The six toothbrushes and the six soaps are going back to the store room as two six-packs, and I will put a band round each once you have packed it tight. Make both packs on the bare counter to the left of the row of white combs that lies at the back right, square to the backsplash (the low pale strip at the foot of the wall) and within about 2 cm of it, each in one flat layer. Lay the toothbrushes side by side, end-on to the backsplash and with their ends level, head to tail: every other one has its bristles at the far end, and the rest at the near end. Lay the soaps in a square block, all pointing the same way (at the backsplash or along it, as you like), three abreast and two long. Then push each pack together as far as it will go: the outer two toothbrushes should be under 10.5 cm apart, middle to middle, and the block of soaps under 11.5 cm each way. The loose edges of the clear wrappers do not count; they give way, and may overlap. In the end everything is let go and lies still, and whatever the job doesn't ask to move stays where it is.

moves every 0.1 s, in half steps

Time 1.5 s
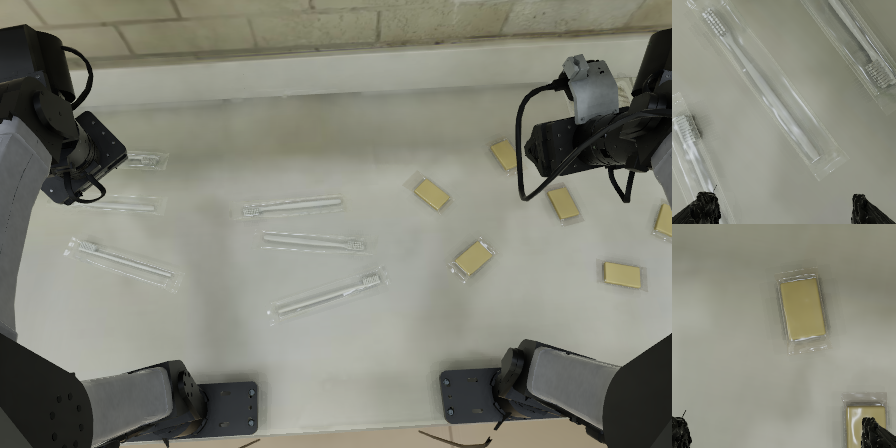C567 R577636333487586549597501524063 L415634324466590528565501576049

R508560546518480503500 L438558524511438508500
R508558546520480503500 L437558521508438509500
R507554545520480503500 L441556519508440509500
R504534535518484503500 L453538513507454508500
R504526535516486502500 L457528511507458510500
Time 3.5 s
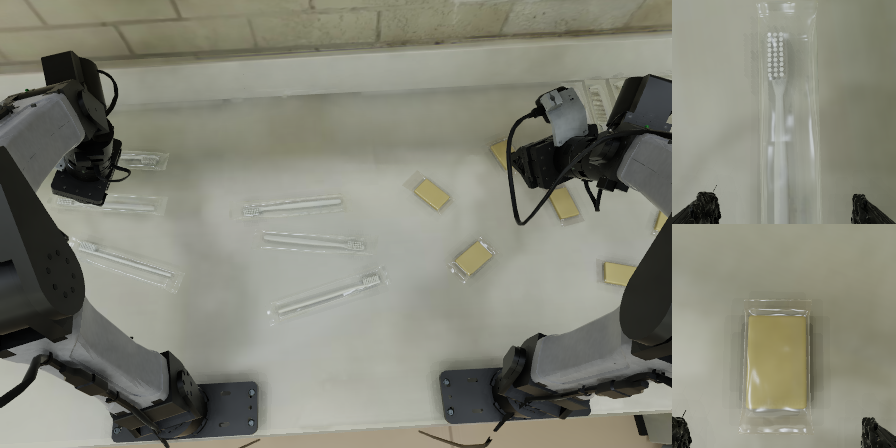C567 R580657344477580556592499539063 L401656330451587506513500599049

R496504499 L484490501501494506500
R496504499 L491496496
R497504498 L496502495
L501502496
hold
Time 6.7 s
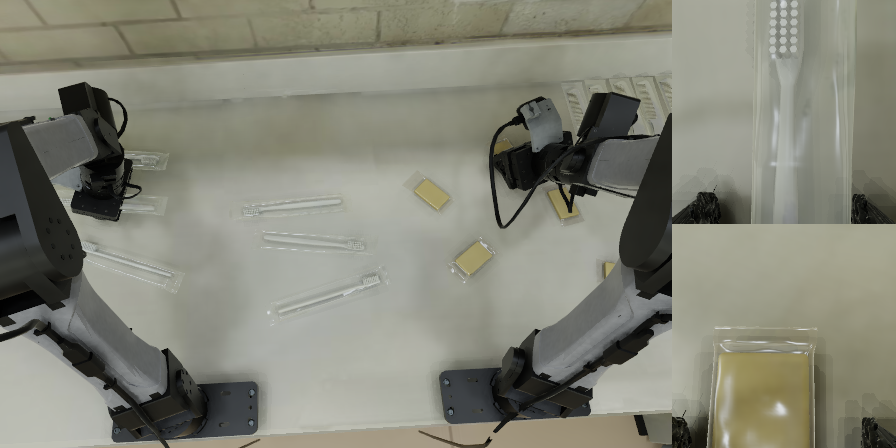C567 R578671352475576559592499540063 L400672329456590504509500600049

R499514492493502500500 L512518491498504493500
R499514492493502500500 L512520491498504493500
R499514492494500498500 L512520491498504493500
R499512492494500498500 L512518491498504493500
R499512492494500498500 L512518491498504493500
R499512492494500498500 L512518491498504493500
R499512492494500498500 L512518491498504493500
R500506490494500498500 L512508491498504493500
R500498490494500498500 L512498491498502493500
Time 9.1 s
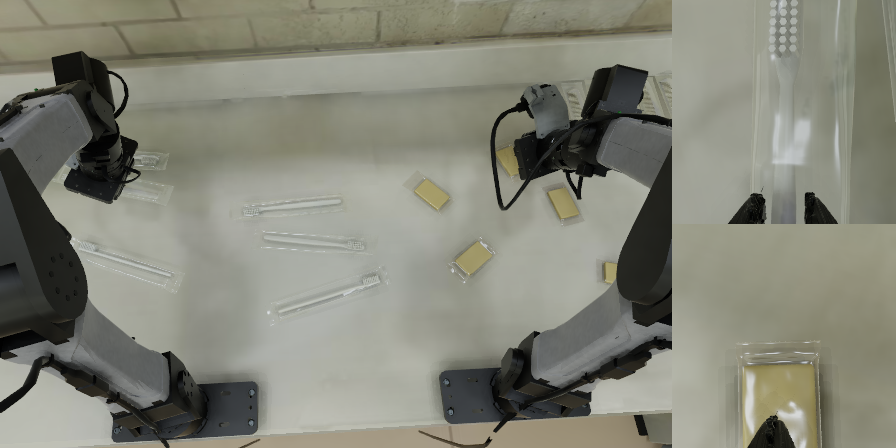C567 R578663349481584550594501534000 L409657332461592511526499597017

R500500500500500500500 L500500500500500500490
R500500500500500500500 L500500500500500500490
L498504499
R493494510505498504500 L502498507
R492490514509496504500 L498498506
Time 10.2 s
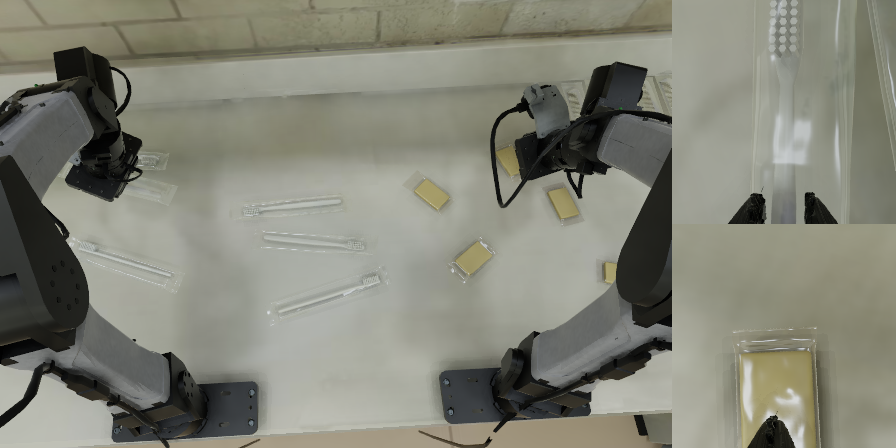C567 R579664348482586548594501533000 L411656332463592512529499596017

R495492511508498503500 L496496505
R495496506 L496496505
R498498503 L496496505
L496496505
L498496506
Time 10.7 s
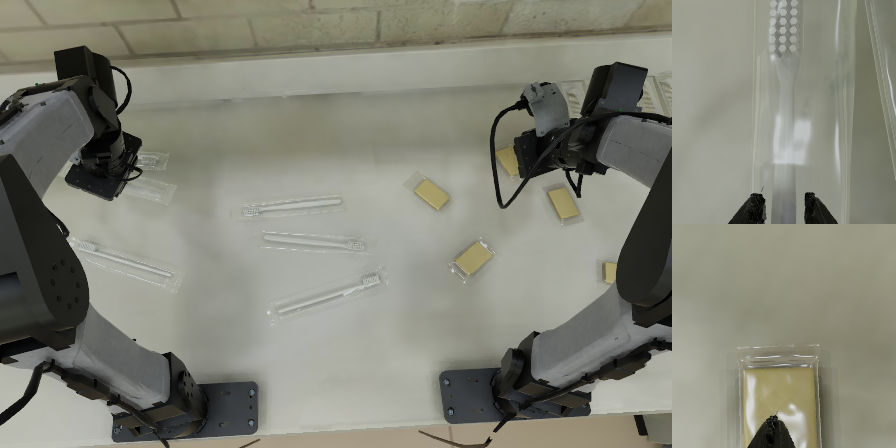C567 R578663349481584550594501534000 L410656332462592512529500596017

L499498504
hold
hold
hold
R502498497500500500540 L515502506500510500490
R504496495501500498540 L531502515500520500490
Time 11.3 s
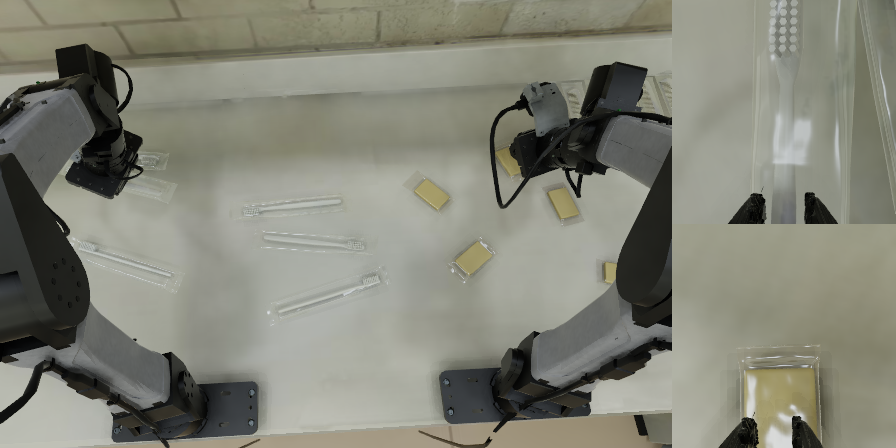C567 R578663349481584550594501534015 L410656333462592512529500596017

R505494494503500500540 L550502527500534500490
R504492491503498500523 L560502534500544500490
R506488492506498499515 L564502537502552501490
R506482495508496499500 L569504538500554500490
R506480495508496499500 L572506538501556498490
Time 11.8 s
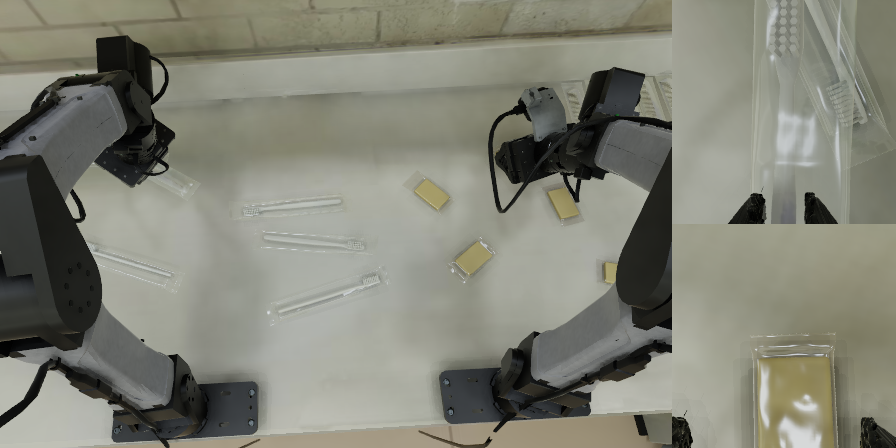C567 R577664347479584550594503534062 L422655340464591521553501585017

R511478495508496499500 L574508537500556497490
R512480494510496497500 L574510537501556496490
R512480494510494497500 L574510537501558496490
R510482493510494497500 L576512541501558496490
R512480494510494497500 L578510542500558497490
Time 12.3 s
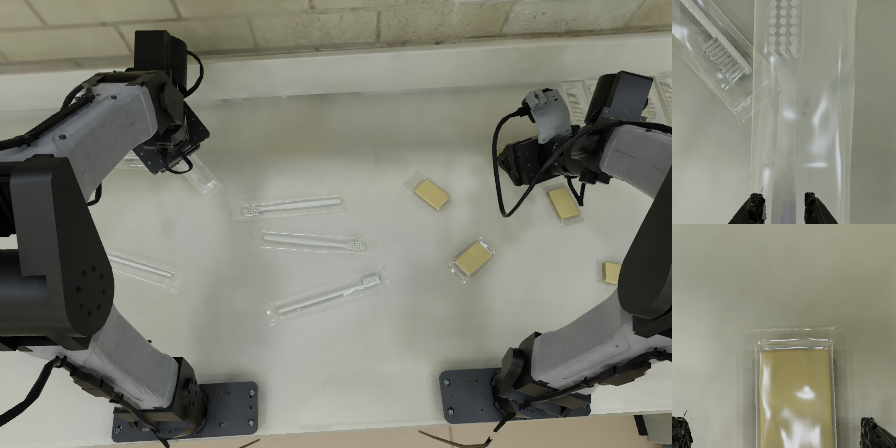C567 R577663346478583551593503535062 L435656346472591531577502564017

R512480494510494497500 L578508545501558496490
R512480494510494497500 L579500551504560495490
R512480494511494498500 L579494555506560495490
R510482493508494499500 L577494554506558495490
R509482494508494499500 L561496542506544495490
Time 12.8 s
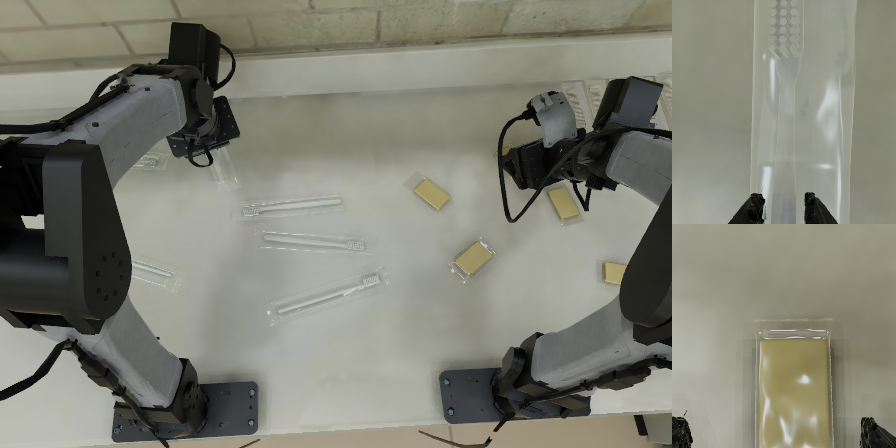C567 R578662345477581553593503537062 L448657353482592536593503537017

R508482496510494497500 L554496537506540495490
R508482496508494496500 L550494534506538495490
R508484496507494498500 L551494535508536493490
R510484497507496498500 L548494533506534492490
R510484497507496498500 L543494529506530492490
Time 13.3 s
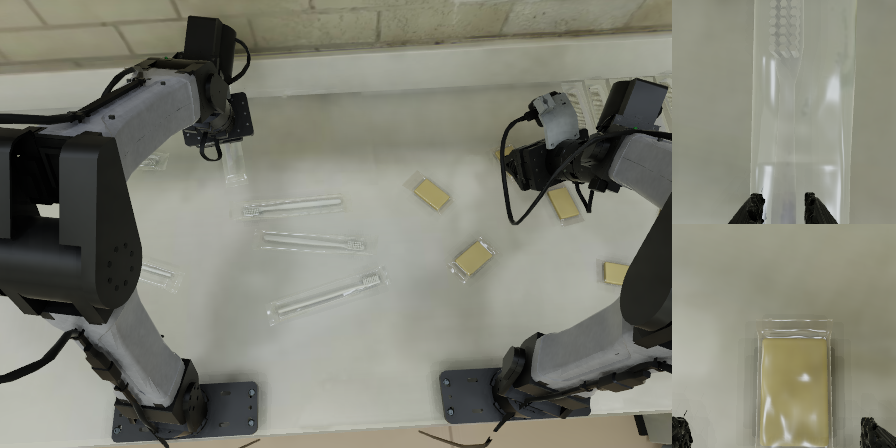C567 R578661344475581554592503538062 L454657356488591538597504522017

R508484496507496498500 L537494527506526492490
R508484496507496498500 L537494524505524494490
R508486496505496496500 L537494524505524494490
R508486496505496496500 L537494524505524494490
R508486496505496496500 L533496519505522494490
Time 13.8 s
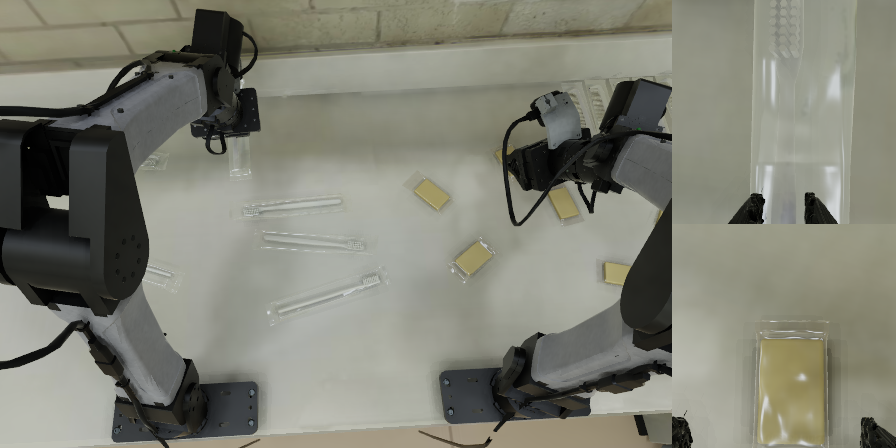C567 R579660344475580555592502539062 L458657359492591540599504512017

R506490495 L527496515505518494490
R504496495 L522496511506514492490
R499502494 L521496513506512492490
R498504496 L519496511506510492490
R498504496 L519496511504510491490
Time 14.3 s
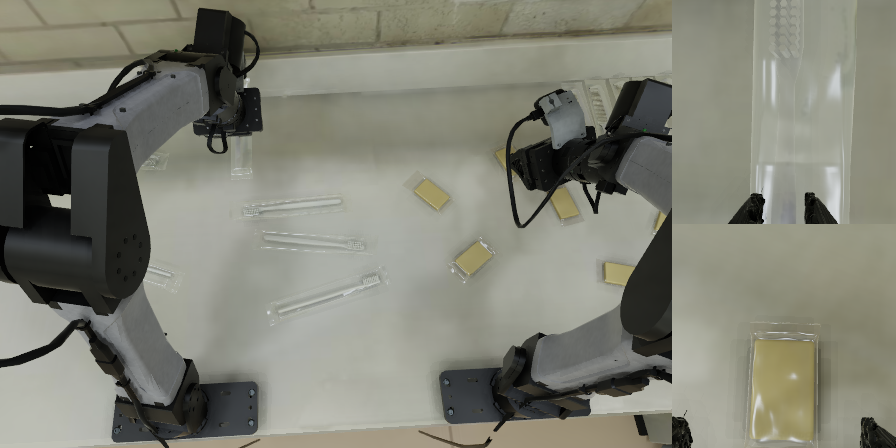C567 R580659344475579557591500540062 L459657360494591540600503508017

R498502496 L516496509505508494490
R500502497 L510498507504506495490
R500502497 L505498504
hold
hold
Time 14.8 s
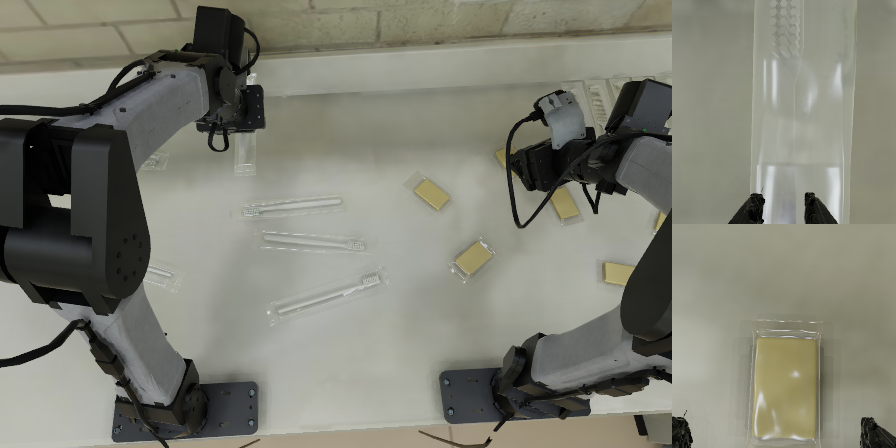C567 R579659344475579556591500540062 L461657362498590543600500505017

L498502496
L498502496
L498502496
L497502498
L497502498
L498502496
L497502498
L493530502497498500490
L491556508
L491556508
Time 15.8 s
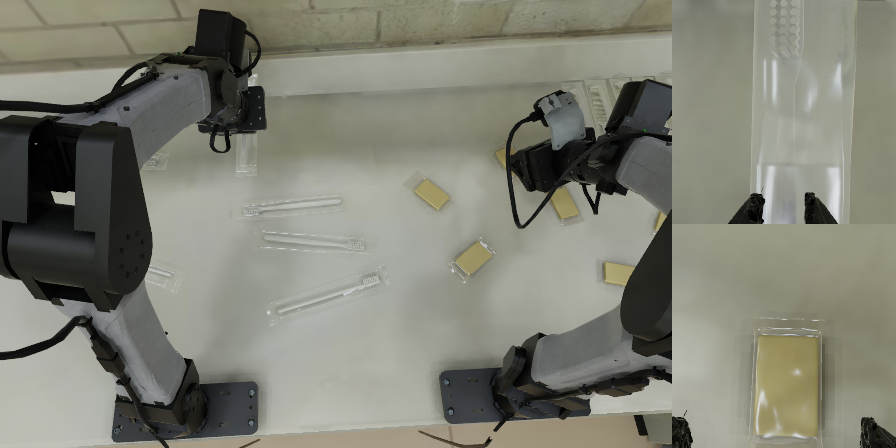C567 R579659344475579556592500540062 L461658362498590543600500505017

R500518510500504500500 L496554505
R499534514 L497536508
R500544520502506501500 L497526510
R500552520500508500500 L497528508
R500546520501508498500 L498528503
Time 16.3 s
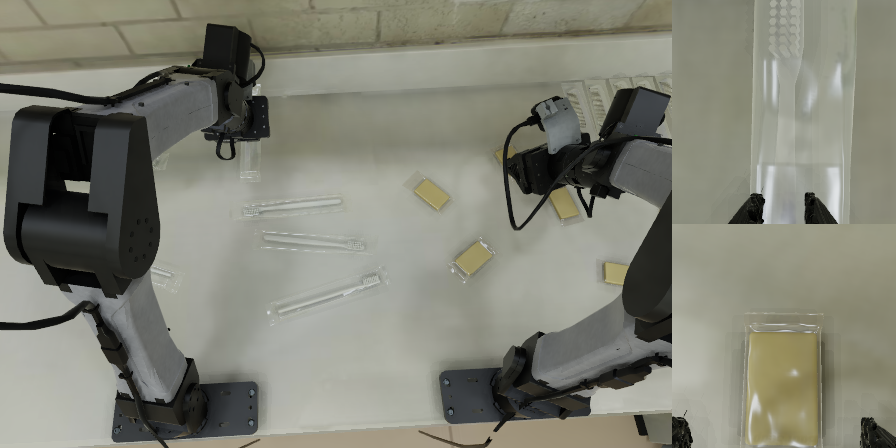C567 R580663344475579556592502539062 L462665363498591542600500505017

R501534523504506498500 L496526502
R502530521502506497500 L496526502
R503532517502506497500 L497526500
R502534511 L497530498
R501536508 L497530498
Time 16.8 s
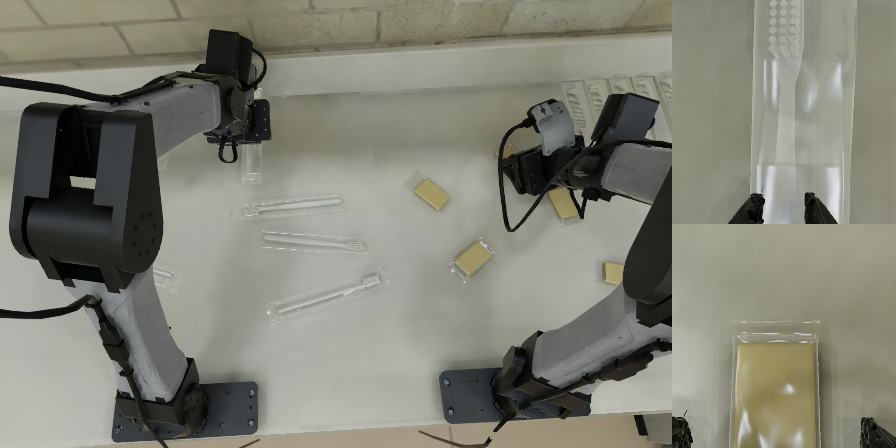C567 R580667346476578558593502537062 L462668363498591542600500505017

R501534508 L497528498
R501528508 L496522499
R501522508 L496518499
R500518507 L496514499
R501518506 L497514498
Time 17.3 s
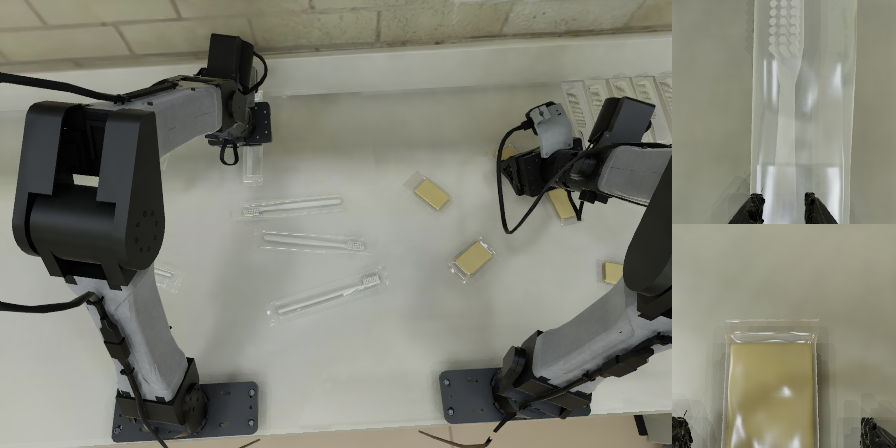C567 R580668347476578558593501537062 L462669364498590543600500505017

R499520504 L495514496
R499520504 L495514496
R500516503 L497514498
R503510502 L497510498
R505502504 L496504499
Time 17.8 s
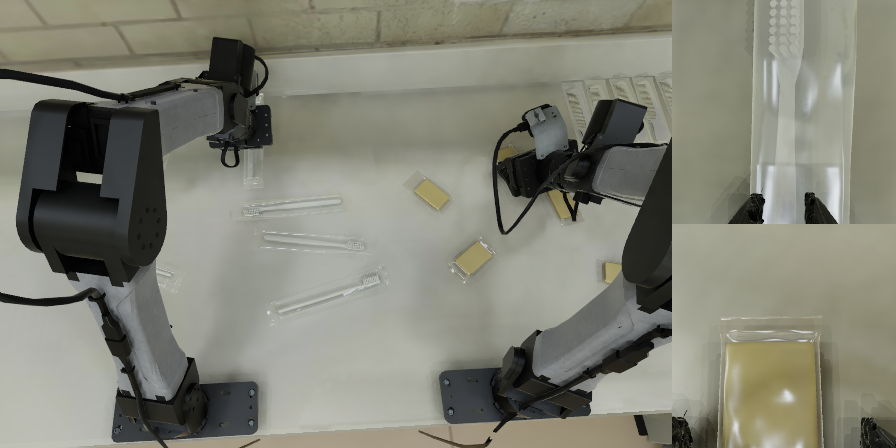C567 R580671347477578558593500536062 L462671363498591542600500505017

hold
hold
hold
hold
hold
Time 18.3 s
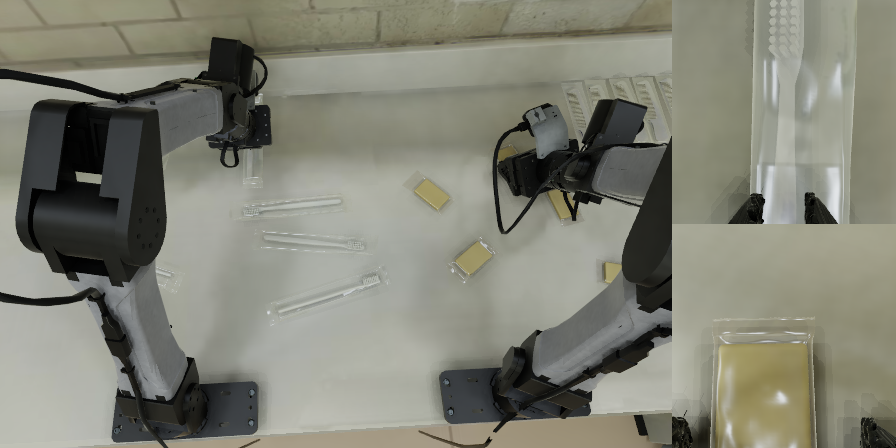C567 R580671348478578558593500535062 L461671363498591542600500505017

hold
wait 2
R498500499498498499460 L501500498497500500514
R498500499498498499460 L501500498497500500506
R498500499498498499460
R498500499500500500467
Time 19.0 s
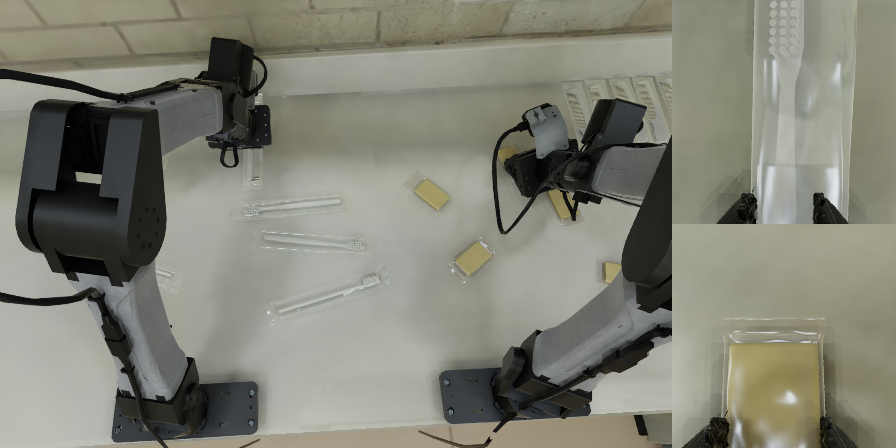C567 R580671348478578558593500536034 L461671363498591542600500505022

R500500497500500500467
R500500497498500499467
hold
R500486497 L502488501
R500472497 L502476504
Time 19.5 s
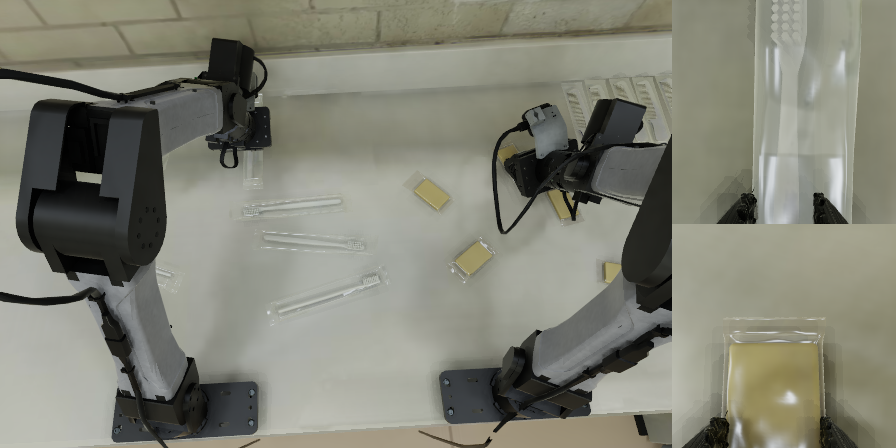C567 R580671348478578558593500536034 L461672362498592540600500505022

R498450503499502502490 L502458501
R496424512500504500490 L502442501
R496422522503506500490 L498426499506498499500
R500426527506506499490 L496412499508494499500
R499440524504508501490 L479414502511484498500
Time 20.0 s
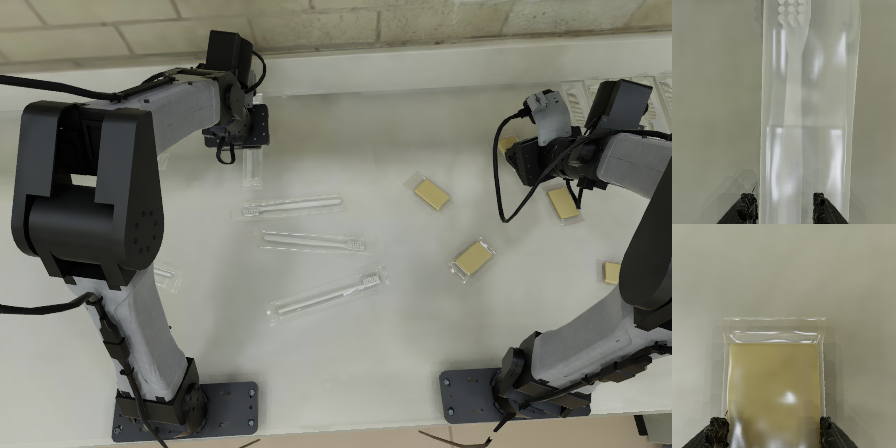C567 R578664349478580556594501535034 L461668360497593536600501505022

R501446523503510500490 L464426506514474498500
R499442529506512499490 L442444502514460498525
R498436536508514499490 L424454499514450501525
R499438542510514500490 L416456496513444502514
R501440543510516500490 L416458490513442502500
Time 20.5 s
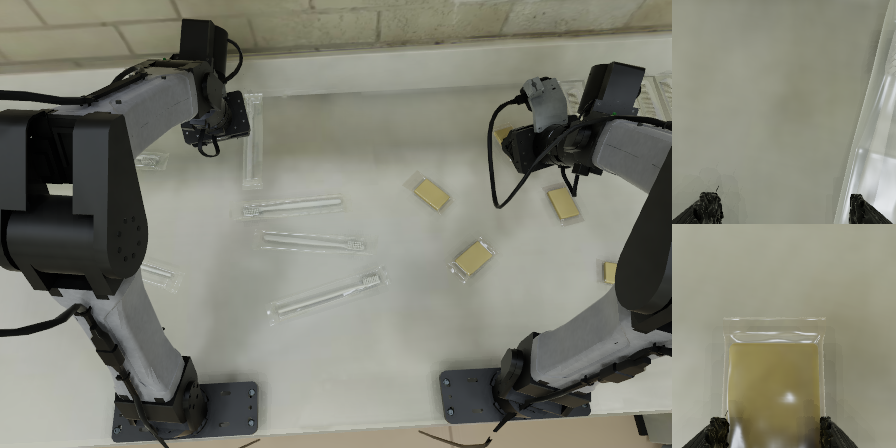C567 R576661352480581556595502531034 L450663361489592538596500527047

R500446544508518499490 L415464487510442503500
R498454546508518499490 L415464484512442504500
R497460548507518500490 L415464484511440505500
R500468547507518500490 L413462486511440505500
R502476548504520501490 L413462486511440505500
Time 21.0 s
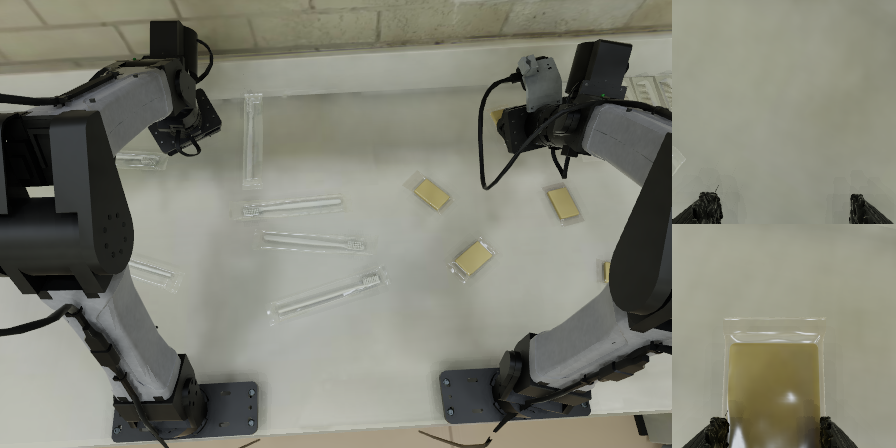C567 R574656358485580558597501524034 L435663358475591533582502557047

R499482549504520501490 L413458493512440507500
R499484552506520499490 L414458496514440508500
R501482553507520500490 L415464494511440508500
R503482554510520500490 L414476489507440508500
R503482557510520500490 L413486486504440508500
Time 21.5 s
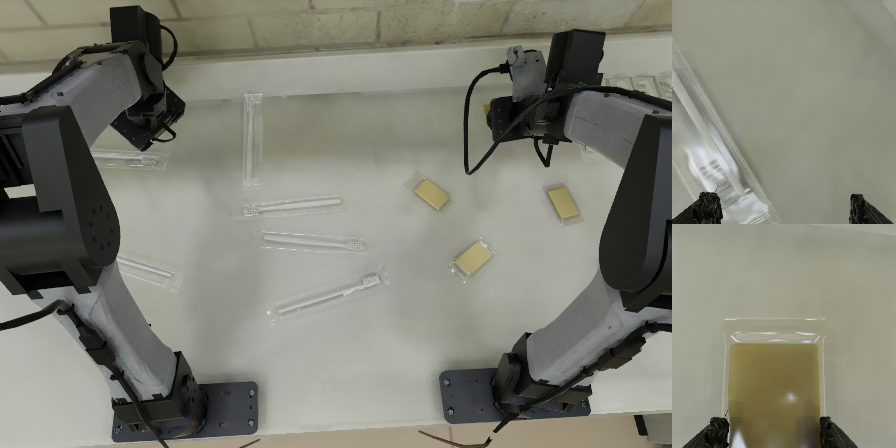C567 R571659363489582556599502517034 L420658358463589527559500581047

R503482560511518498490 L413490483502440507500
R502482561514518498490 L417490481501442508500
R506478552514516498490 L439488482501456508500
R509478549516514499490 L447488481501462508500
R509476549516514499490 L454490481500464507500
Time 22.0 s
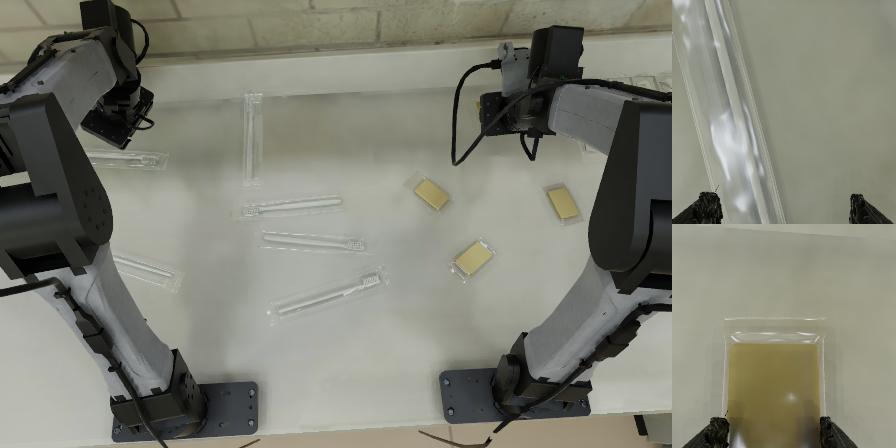C567 R569661366492583556599502511034 L408657357456588518537499593047

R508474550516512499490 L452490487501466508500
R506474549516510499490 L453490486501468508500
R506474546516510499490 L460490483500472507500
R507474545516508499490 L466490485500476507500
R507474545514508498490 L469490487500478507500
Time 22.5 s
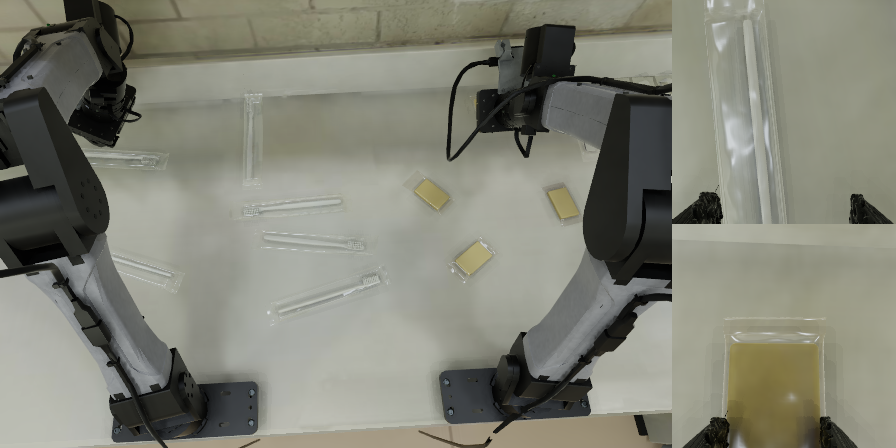C567 R569663369494583556600502507034 L402657357453587512522499598047

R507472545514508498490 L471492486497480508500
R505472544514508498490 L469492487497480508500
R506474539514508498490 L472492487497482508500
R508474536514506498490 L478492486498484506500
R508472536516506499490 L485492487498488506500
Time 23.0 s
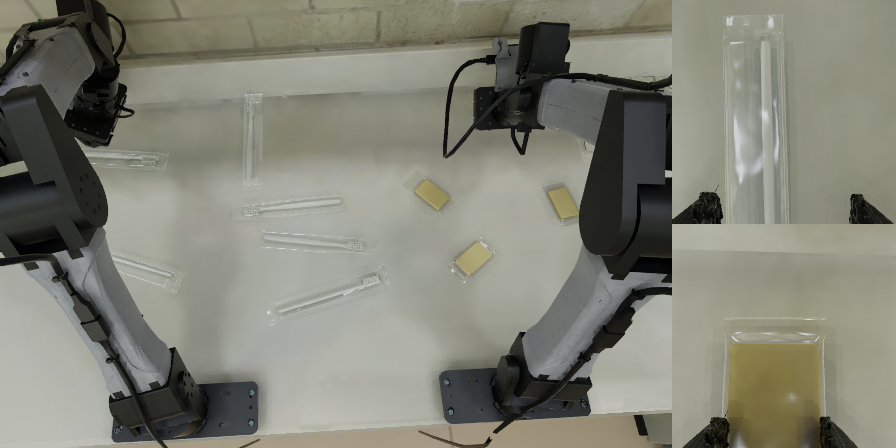C567 R568663370496583556600501506034 L398656356452587508514499599047

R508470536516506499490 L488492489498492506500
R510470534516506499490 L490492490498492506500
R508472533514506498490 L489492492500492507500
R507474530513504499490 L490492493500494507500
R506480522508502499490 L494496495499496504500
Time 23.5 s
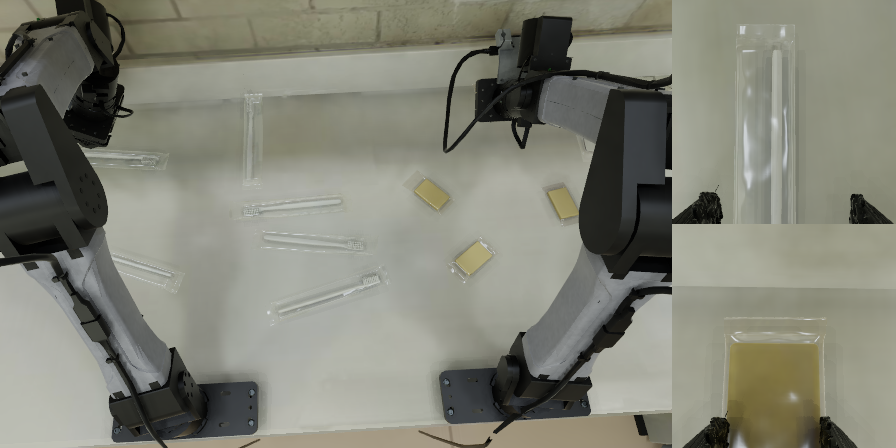C567 R569661373497580560600501504034 L397656355450586506512500599047

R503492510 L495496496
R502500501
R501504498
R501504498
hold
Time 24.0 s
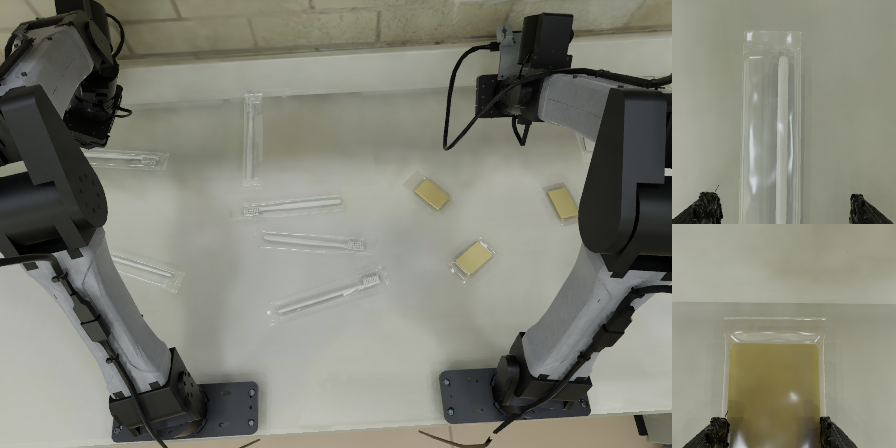C567 R569660375498579562600500504034 L397655355449586505510500599047

hold
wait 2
R498524516 L507514498499502494500
R496544532 L514528495498502489500
R496546532 L515530493499502487500
R497542525 L522544491499502482500
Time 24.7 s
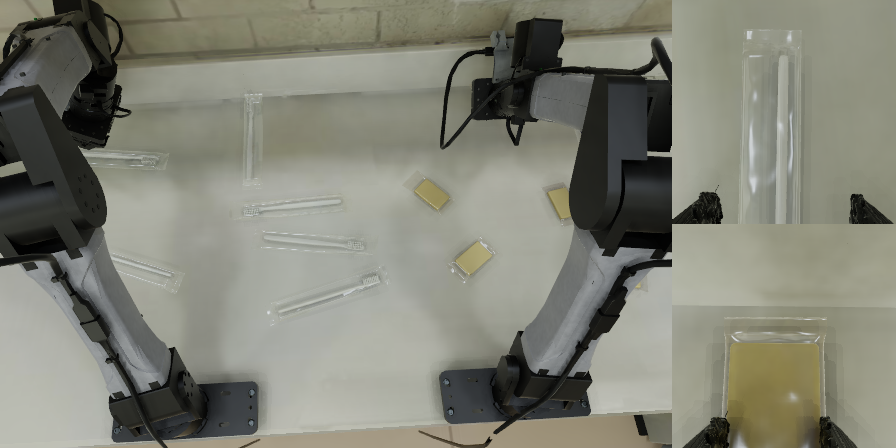C567 R570667378498580559600500504034 L397656355450587505510500599047

R498526523 L527556487497502478500
R498512526507500500490 L523566489497502480500
R496506522507500500490 L518568493498502486500
R495502516 L512562497500502490500
R495500514 L510552503503502492500
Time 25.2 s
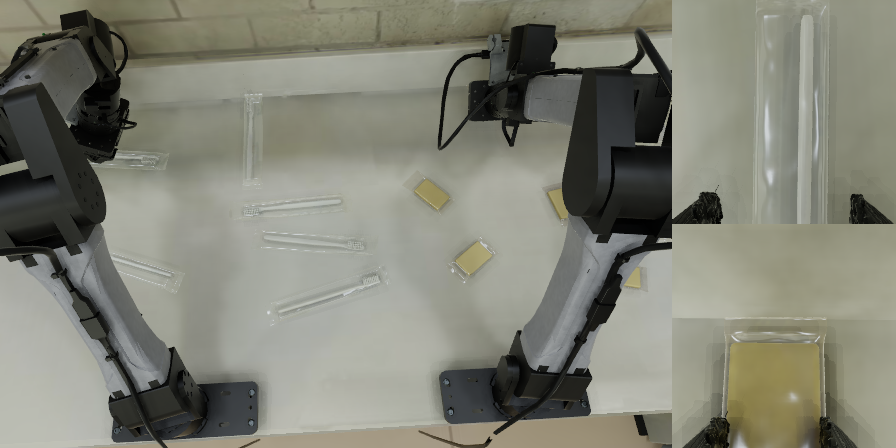C567 R570670381498580561600500503034 L398663352455589502510503599047

R496500512 L509544504505502494500
R496500512 L509540504505502494500
R495502511 L509542504503502492500
R495502511 L510542503502502494500
R494502508 L510542500500502493500
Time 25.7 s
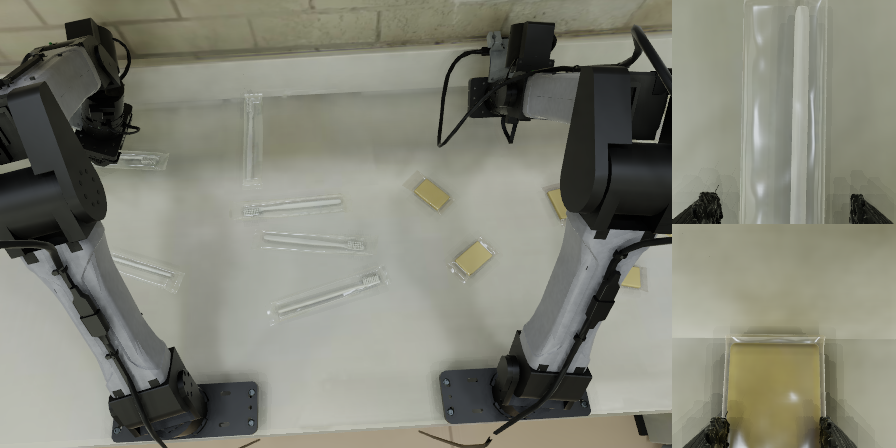C567 R570670383498579561600500503034 L398667353456590503510502600047

R495502506 L511536498500502493500
R495502504 L510530500502502494500
R493502502 L511526498502502494500
R494504501 L511524498502502494500
R494502501 L511524498500502493500
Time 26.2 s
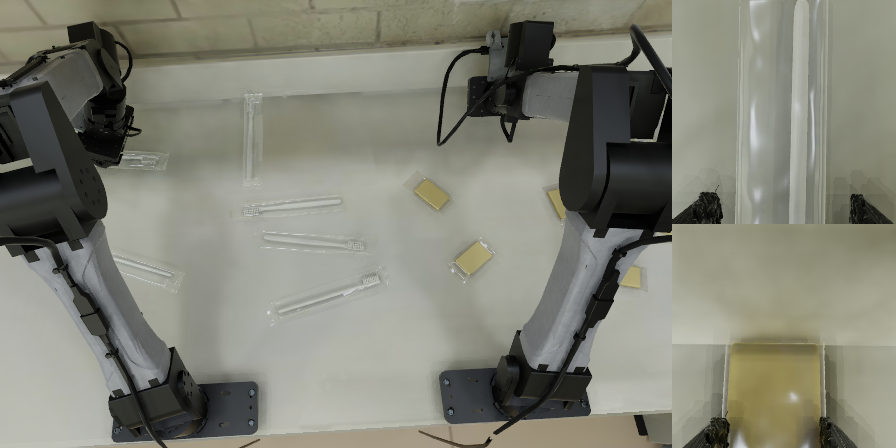C567 R570671383498579562600500503034 L398669353456590503510502600047

R496502502 L511522498502502494500
L510520497502502494500
L508514499
L503504502
L501498506
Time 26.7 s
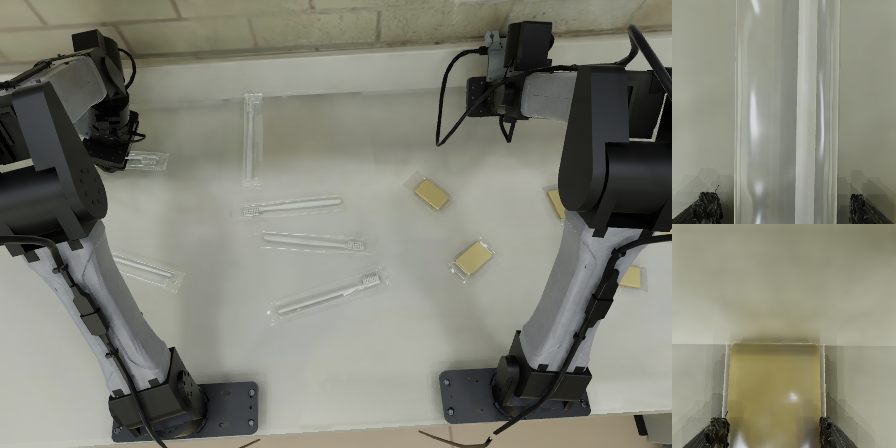C567 R569671383497579561600500504034 L399672352458591504510501599047

L500496503
hold
hold
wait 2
R500500500500500500514 L498498499499500502460
R500500500500500500506 L498498499499500502460
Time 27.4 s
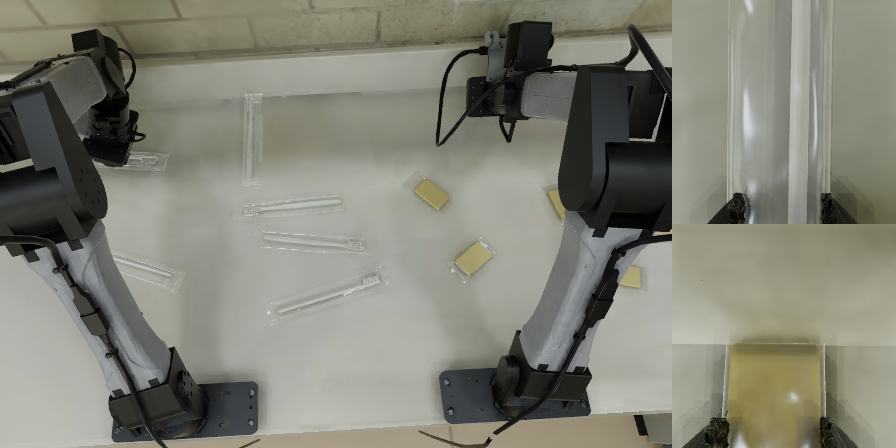C567 R569671384497579562600500504038 L399672353458591504510500599022

L500498500499500502473
L499498502499500502484
L499498502500500500484
R501500496 L499496502500500500484
R501500496 L499496502
R499490494 L499482502
R500480493 L499468502
R500462490 L502446501500504500490
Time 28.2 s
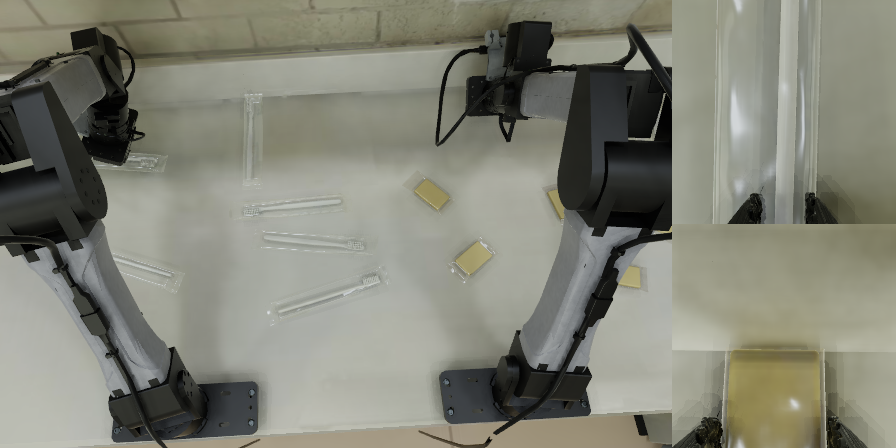C567 R569671384497579562600501503039 L399671353458591504510500599017

R499446487 L507426500500506500490
R498428476500502500500 L521420498500516500490
R498410469503504500500 L536414502502526501490
R493424455503510500500 L549406504504538501490
R490454436497514500500 L567408507503548500490
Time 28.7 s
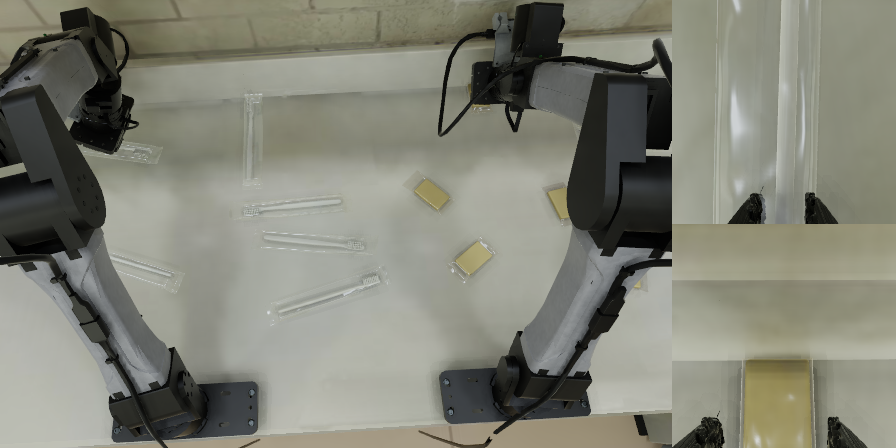C567 R569659382499576565600500501039 L402660354458590509520500598017

R486492411492522501523 L579428504498554499490
R486510398490526503523 L580446499497556498490
R489504397493530502512 L580466496497558498490
R492488407500532500500 L577472500500558497490
R494478416506534499500 L577474507502558497490
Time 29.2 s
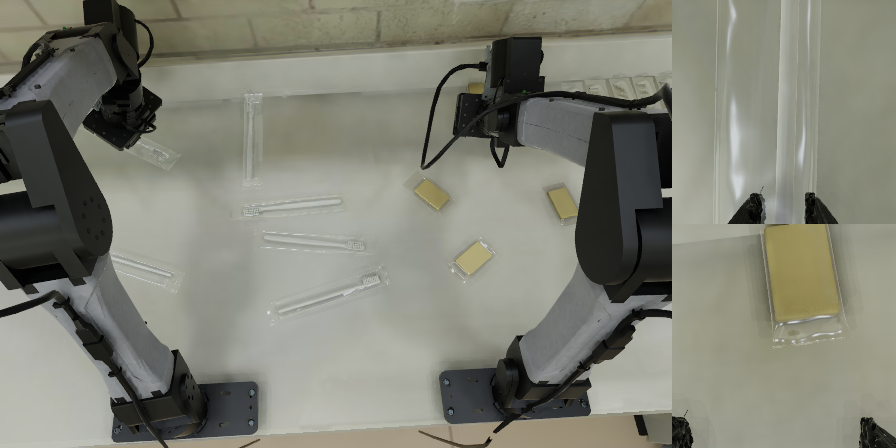C567 R564662366506581559599500489061 L414655353463591516548504588017

R494480416507534500500 L576470518508558499490
R497484413506536499500 L576470521511558498490
R500488413504536501500 L576470521511558498490
R498490412503536500500 L577470524512558497490
R502494407501536498500 L577472524512560497490
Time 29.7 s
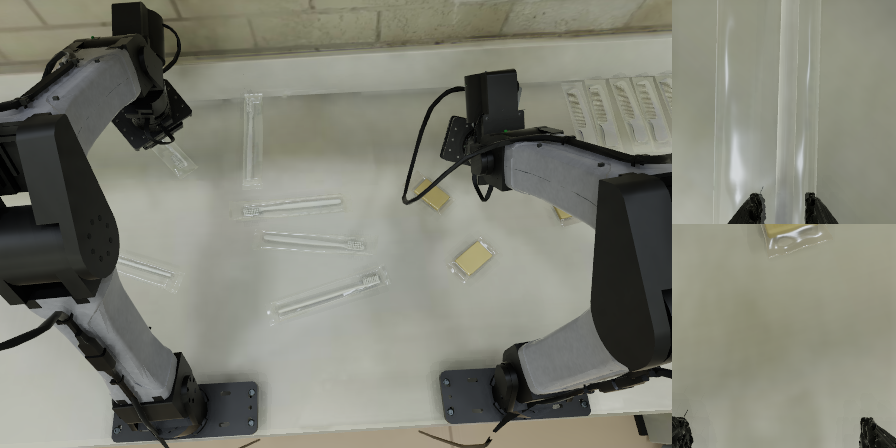C567 R559659350517578560596502471061 L427655354472592526576505565017

R502500400498538499500 L579476524512560497490
R505506392496538499500 L581478522512560497490
R507508389494540498500 L582482523514560495490
R511510387492540497500 L582484523514560495490
R513512385491540496500 L582486523514560495490
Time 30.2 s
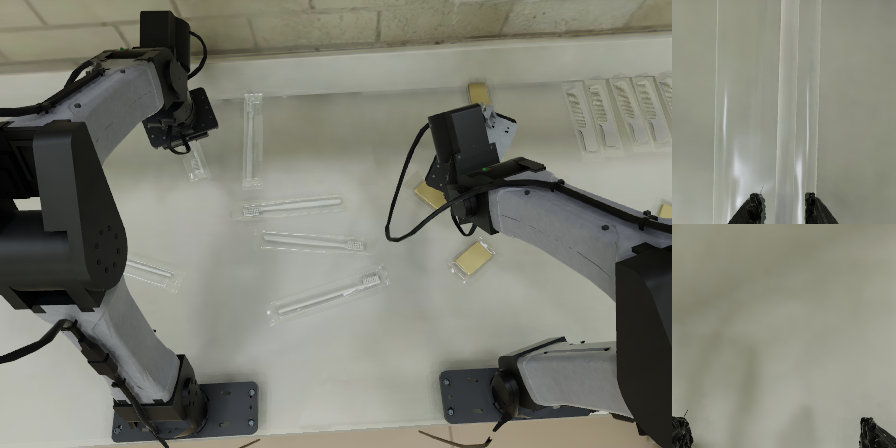C567 R554658336525578558589505455061 L439658356482593532593505537017

R516514383492540494500 L582486523514560495490
R519516380490540493500 L578486522515556493490
R523514378490540493500 L572486521515550493490
R526512377490542490500 L557510524512536494490
R530512381490542490500 L543530529512524494490
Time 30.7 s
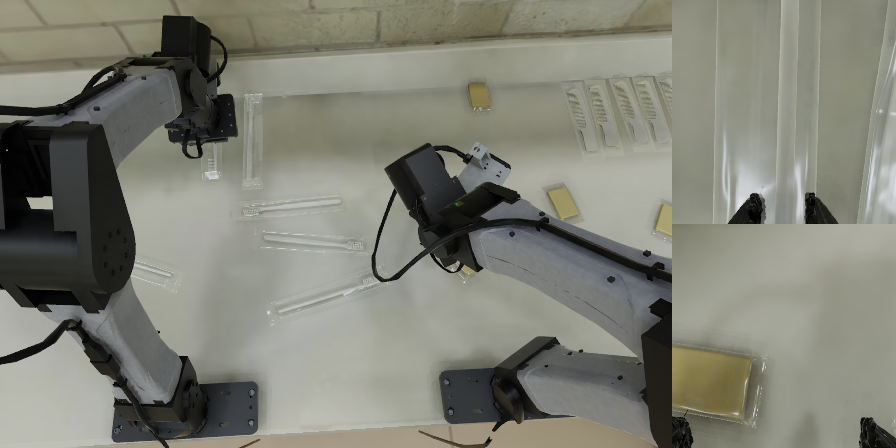C567 R548658320532579553580508440061 L449660358493592537599503512017

R538512404489534487500 L533530526512516494490
R542508412491532486500 L526540519506512495490
R542504419492528487500 L527536515506510495490
R536502420492524487500 L525528516508508493490
R538500428491522486500 L525526513508508493490
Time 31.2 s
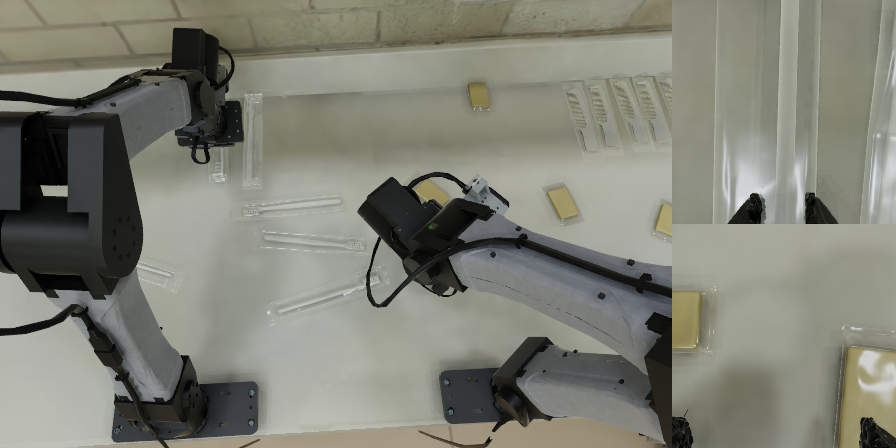C567 R546660309537580547570509429062 L450666360494592539600503509017

R542498436492520484500 L523522512506508495490
R543496445492516484500 L523520509506508495490
R541496451493514482500 L524518508505508494490
R539496454493512482500 L524518505505508494490
R539494454493510482500 L522518507505508494490
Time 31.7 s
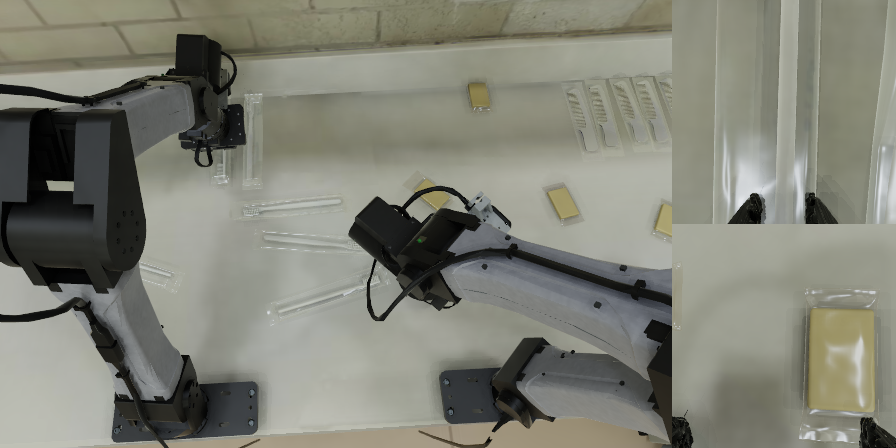C567 R546660304539581544565510425062 L450669361494592539600503509017

R539494454491510481500 L524518505505508494490
R541494461490508480500 L524516505504508495490
R542494466490506480500 L522512504504506495490
R542494474490504480500 L522508504504506495490
R539494474491502481500 L522506504505506494490
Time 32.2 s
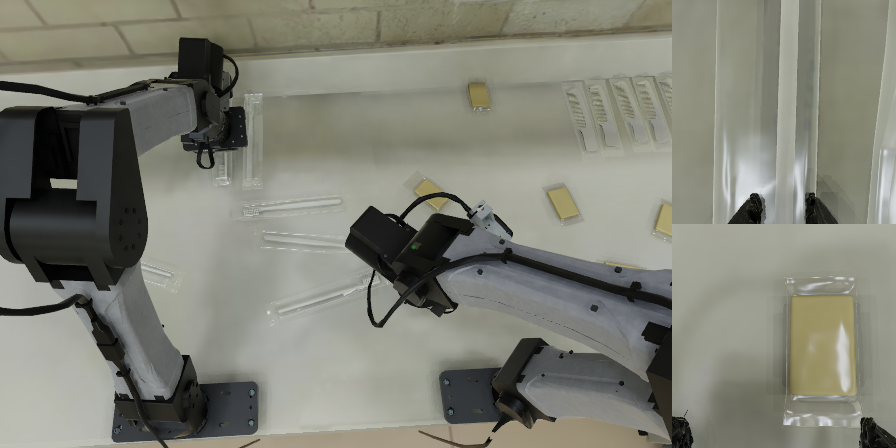C567 R546660301541581543562510422062 L451670361494592539600503509017

R538494476491502481500 L519506504504506495490
R538492476490502480500 L519506504504506495490
R537494477491500481500 L518504503504506495490
R531494481492500484500 L513504502502504497490
R523496485494500488500 L507502500
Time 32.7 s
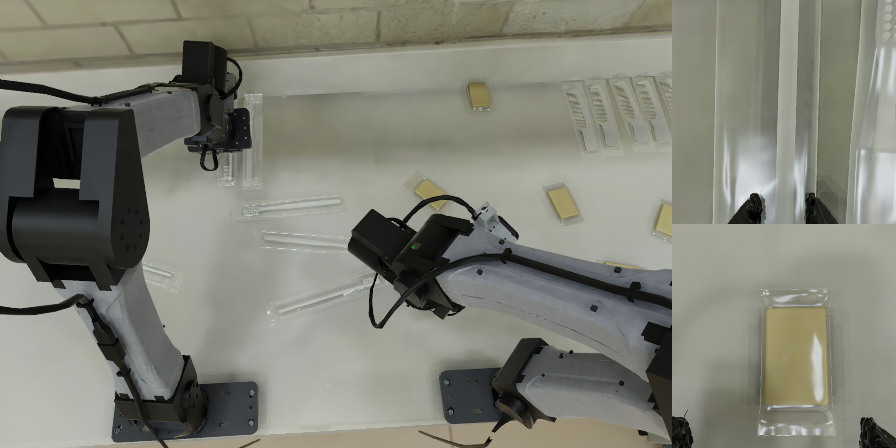C567 R549659300546579540562505421062 L453671361497591541600501507017

R517498490496500492500
R510500493
R505500496
R502502497
hold
